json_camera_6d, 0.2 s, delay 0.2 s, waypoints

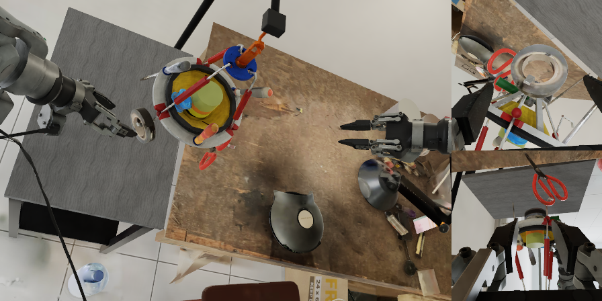R 244 -33 838, -91 -4 42, -25 85 -46, 35. L -195 -58 784, 46 24 85, -59 -64 50, 83. Camera 926, 44 -32 -84
{"right": {"position": [0.244, -0.033, 0.838], "rotation": [0.340, 0.519, 0.784, -0.245, 0.854, -0.459], "gripper": 0.035}, "left": {"position": [-0.195, -0.058, 0.784], "rotation": [-0.664, 0.733, 0.152, -0.587, -0.636, 0.501], "gripper": 0.083}}

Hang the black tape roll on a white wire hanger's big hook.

{"right": {"position": [0.244, -0.033, 0.838], "rotation": [0.339, 0.519, 0.785, -0.245, 0.854, -0.458], "gripper": 0.036}, "left": {"position": [-0.227, -0.078, 0.724], "rotation": [-0.660, 0.734, 0.160, -0.586, -0.637, 0.501], "gripper": 0.084}}
